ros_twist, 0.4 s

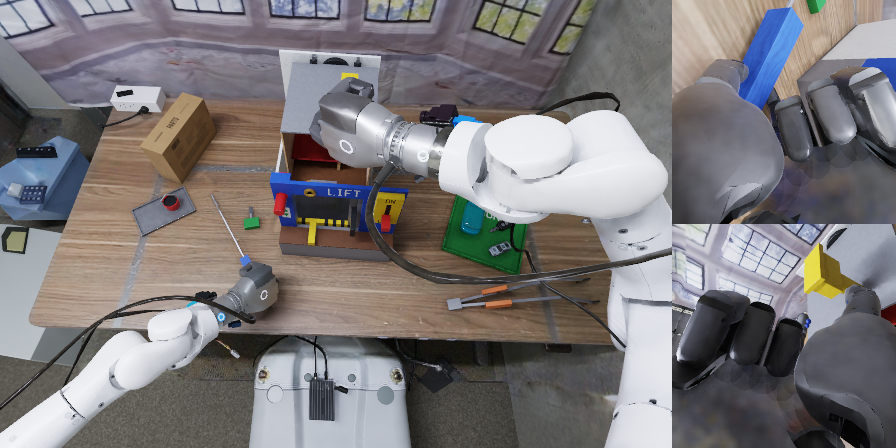R 544 -10 466, 93 0 -37, -7 -98 -17, 45, tips -57 -132 240, -55 -190 240, -21 -141 139, -5 -146 136, 10 -156 126. L 414 193 26, 62 33 -71, 50 -86 4, 20, tips -44 149 225, -45 179 226, -19 147 133, 2 149 132, 19 156 121. Camera 150 12 880, 44 -1 -90, 1 -100 2

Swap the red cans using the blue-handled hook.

right_twist: {linear: {x: 0.055, y: 0.000, z: -0.017}, angular: {x: 0.01, y: 0.00, z: 0.01}}
right_gripper: {position: 0.046}
right_thumb: {thumb_x: 0.000, thumb_y: 0.000, thumb_z: 0.000}
right_index: {index_x: 0.000, index_y: 0.000, index_z: 0.000}
right_middle: {middle_x: 0.000, middle_y: 0.000, middle_z: 0.000}
right_ring: {ring_x: 0.000, ring_y: 0.000, ring_z: 0.000}
right_little: {little_x: 0.000, little_y: 0.000, little_z: 0.000}
left_twist: {linear: {x: 0.000, y: 0.000, z: 0.000}, angular: {x: 0.00, y: 0.00, z: 0.00}}
left_gripper: {position: 0.004}
left_thumb: {thumb_x: 0.000, thumb_y: 0.000, thumb_z: 0.000}
left_index: {index_x: 0.000, index_y: 0.000, index_z: 0.000}
left_middle: {middle_x: 0.000, middle_y: 0.000, middle_z: 0.000}
left_ring: {ring_x: 0.000, ring_y: 0.000, ring_z: 0.000}
left_little: {little_x: 0.000, little_y: 0.000, little_z: 0.000}
